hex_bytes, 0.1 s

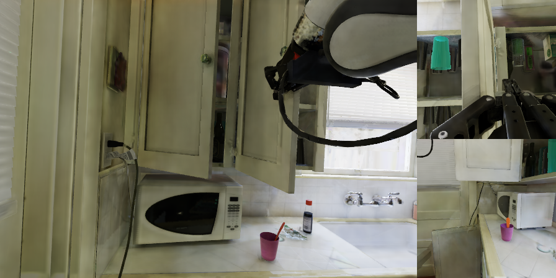R 180 -128 546, -9 46 89, -100 -2 -9, 0. Camera 476, 0 0 100, 100 -5 0

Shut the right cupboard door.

7CE6CA8548277FC814FFE
